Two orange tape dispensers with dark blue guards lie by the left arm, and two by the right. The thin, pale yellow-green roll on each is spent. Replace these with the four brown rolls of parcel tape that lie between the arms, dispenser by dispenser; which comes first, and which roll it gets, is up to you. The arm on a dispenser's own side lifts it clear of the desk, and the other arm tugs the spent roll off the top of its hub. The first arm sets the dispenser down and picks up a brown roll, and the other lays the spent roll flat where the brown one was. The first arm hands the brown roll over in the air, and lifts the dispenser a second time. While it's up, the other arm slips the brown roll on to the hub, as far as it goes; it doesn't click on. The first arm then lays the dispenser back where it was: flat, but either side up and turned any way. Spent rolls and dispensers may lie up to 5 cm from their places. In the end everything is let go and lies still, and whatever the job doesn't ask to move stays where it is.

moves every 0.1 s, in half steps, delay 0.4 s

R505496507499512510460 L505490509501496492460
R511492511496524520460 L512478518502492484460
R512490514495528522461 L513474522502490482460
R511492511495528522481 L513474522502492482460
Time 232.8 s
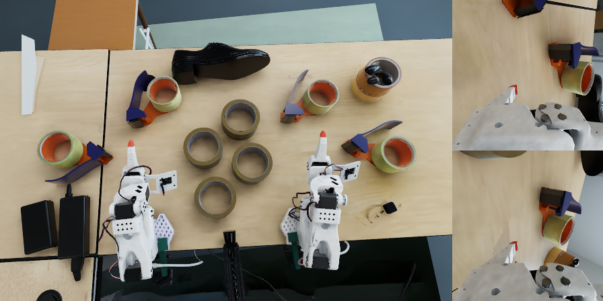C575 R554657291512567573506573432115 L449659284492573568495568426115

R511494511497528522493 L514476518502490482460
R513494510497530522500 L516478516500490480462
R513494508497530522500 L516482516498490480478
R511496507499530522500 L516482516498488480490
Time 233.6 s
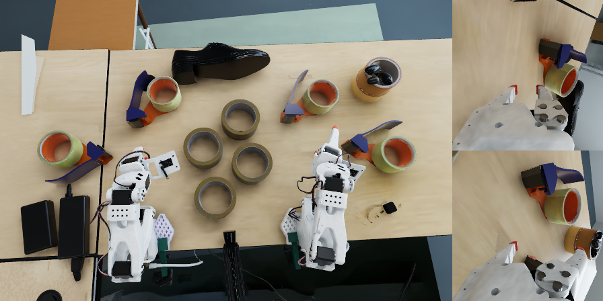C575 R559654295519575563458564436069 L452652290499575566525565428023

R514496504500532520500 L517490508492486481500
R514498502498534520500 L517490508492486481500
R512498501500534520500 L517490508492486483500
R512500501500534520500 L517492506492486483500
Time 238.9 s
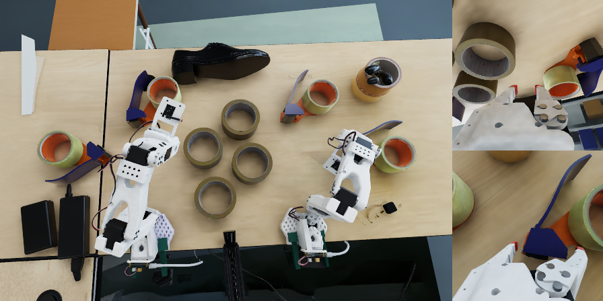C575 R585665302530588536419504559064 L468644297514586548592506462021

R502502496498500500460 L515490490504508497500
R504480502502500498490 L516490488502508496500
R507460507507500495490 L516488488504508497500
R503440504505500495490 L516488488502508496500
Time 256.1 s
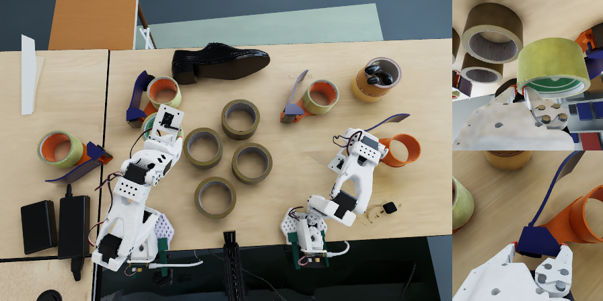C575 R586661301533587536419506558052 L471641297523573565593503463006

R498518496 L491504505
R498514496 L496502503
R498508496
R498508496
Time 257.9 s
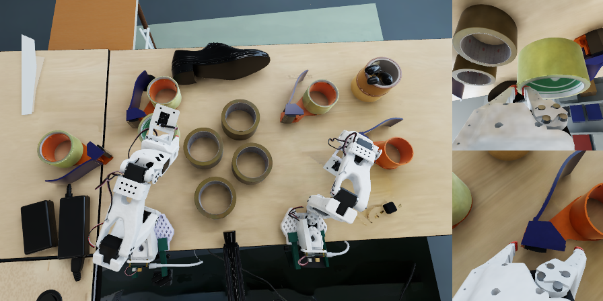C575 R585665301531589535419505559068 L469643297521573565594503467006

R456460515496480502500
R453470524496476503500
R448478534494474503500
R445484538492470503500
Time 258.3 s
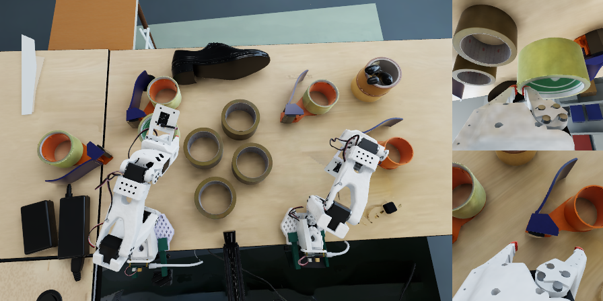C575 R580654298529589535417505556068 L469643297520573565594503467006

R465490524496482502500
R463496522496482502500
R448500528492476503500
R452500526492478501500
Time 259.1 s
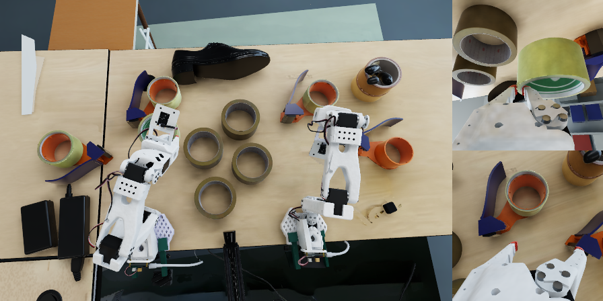C575 R559645312513591540403504523068 L469643297520573565594503467006

R436514514494476501500
R434516512492476501500
R435518508492476499500
R431522502494474499500
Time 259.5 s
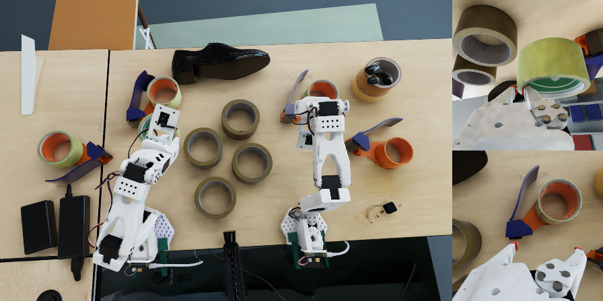C575 R548646317506592540400504507068 L469643297520573565594503467006

R436520500494476499500
R458514499494486499500
R468514494494490499500
R467514492496488500500
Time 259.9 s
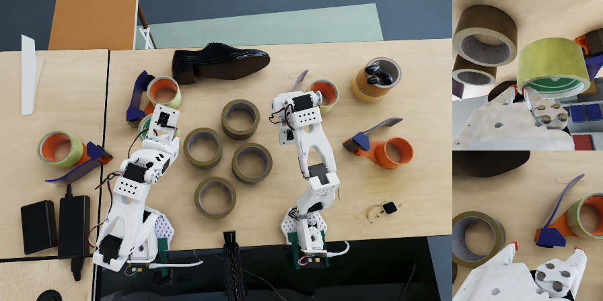C575 R534649319498593537401503488068 L469643297520573565594503467006

R469514492496488500500
R477512493496492500500
R481510494496494500500
R484508496496494500500
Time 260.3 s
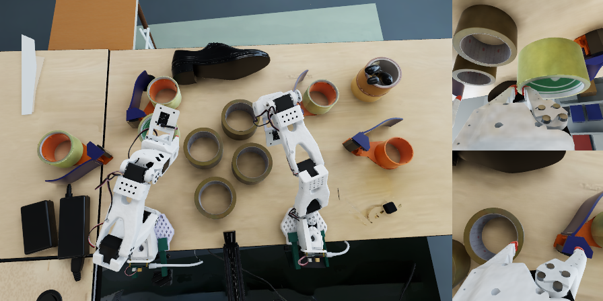C575 R523653319493594534403502475068 L469643297520573565594503467006

R486508496496494498500
R487508494496496500500
R487506494496496500500
R489508495496494498500
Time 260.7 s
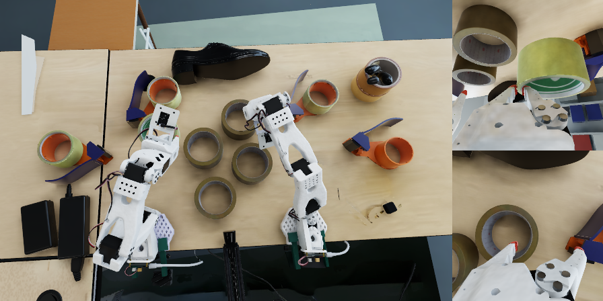C575 R519654318491594534405502470068 L469643297520573565594503467006

R493506495
R498504496
R502502496
R502502496
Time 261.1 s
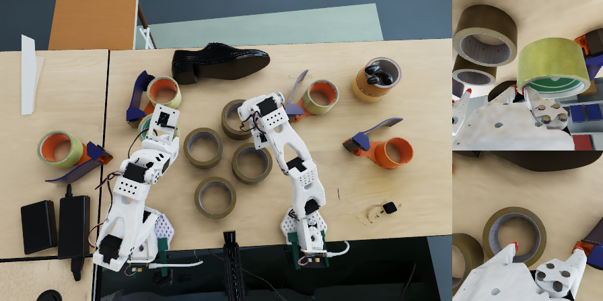C575 R516655318490594533406501467068 L469643297520573565594503467006

R502502496
hold
hold
hold
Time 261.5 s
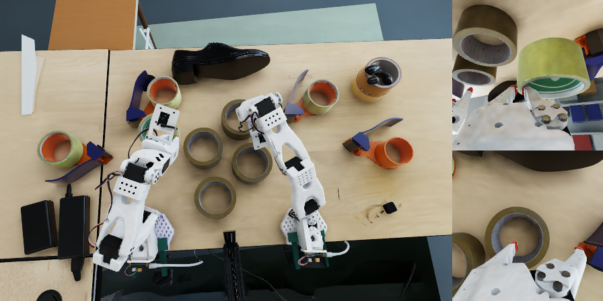C575 R515655318490594532406502466068 L469643297520573565594503467006

R476496483500490502460
R450490466502478502460
R457492471502480502465
R467498476502484502484
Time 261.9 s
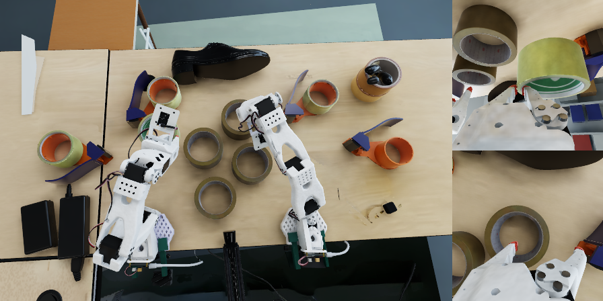C575 R515655318490594532406502466068 L469643297520573565594503467006

R461508473498482500494
R468522484498488500500
R487532505496498498500
R497524508
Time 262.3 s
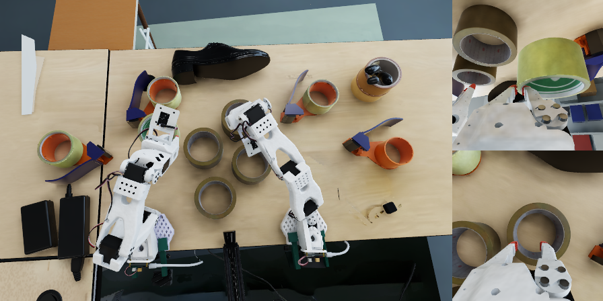C575 R507655313486594530411501455026 L469643297520573565594503467006

R499518506498500498500
R500518504498502498500
R502516504
R499514506
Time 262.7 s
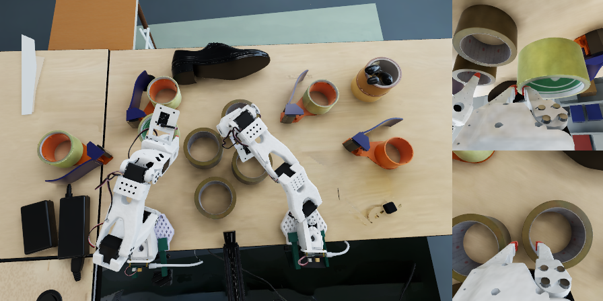C575 R502660310485595526414501448023 L469643297520573565594503467006

R497512506
R499516506
R499516506
R499516506
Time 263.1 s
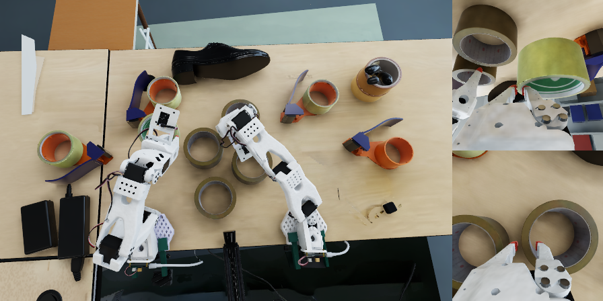C575 R502662311486596525414501449023 L469643297520573565594503467006

R499514506
R500510504
R500504502
R502504502
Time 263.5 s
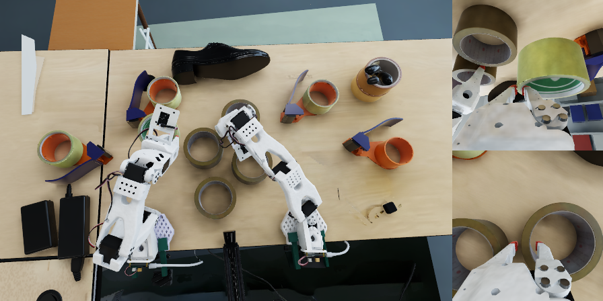C575 R501665312486596526414501448023 L469643297520573565594503467006

hold
hold
hold
hold
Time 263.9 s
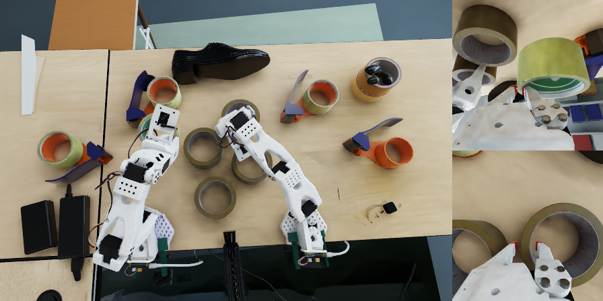C575 R501666312486596526414501449023 L469643297520573565594503467006

hold
hold
R505492507504500500477
R512488514506500501477
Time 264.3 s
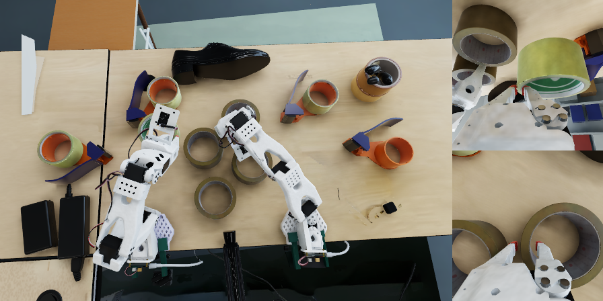C575 R501667312486596526414501449023 L469643297520573565594503467006

R511492509504500500487
R505492507504500500491
R499476508505500505491
R497460510509500507492
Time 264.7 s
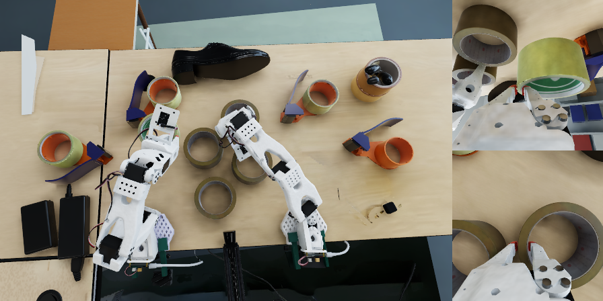C575 R502667312486596525414501449012 L469643297520573565594503467006

R499444506511498507492 L519482512500506498495
R502434500513498510492 L539464525502512498495
R510432497513500510492 L552454533504516497495
R517434494513500508492 L558462533502518496495
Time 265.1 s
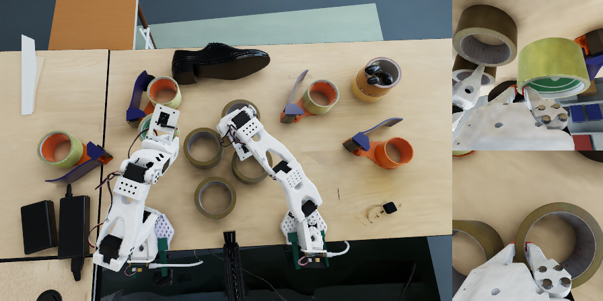C575 R502666313486595526414501449009 L469643297520573565594503467006

R523442493511500505492 L556464533504516497495
R532452488508500501492 L563474528502516496495
R537456480 L569482527502518496495
R539462477504502498492 L572488525502518496495
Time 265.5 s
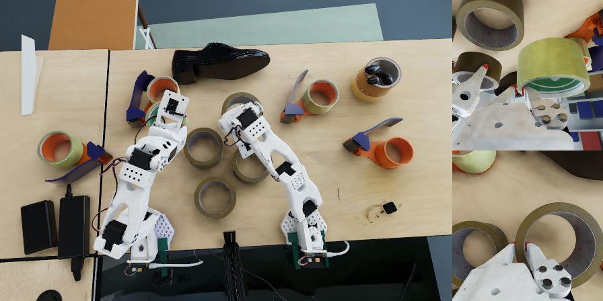C575 R503655312482593532414501449009 L475637303525573564592502462006

R542472473502502498492 L572496519505518495495
R546480469500502496492 L573504513505518493495
R545482465498502496492 L575508511505518495495
R527486479 L545500508505510495495
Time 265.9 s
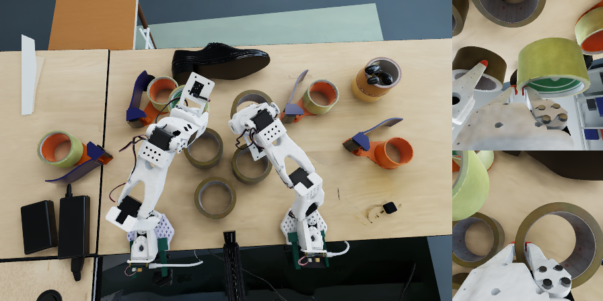C575 R509647309482592535413502450009 L488633310534571561587501451006

R523494481502500498492 L535518494498510500495
R529498473500500496492 L544536489494512503495
R534496472500500498492 L556548485491516505495
R534504466500500498492 L560542491500514498495
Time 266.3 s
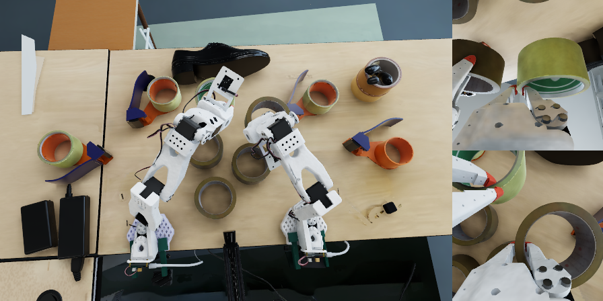C575 R517644303486593534413504451009 L502635313542569559581499442006

R537510460502498498492 L563530498509514489495
R527508473 L539544497503508494495
R516504488 L513556494494502503495
R507500493 L499550494493500505495
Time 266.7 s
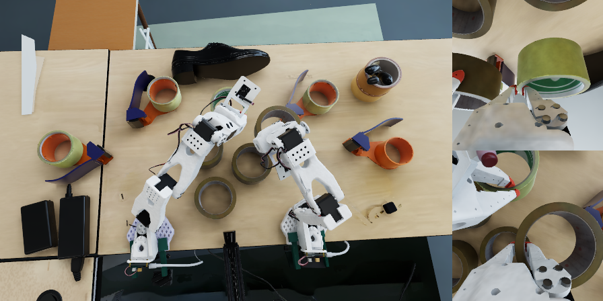C575 R523645297489595530413505452009 L510643312545573552577499436006

R505498495504498500492 L500534496
R504498497 L502522496498500500495
R502496500 L502514498
R502494502506498503492 L504514498
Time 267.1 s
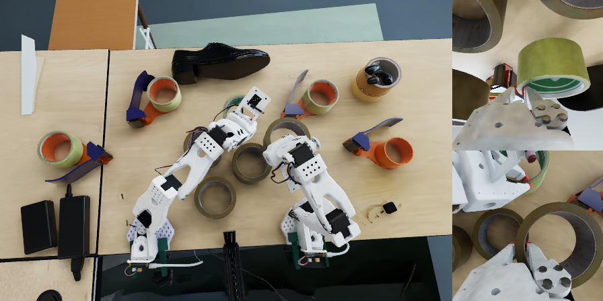C575 R528648291490595530413506451009 L516655312548573550574498433006

R500494504506498503492 L502518498
R500494504 L500518496
R500494502 L502516496
R500494502 L502512498
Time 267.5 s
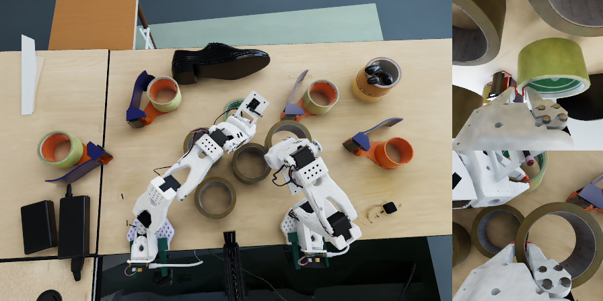C575 R529648290490595530413507451009 L516657312548572550574497433006

R500494502 L502512498
R500496502 L502510496
L502504498
hold
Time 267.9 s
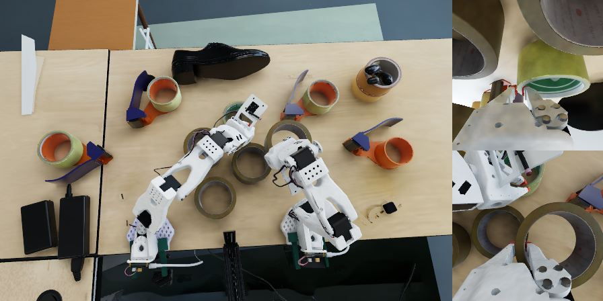C575 R529648290490595531413507450009 L516662312548572550574497433006

L502504496
L500504496
L500504496
hold
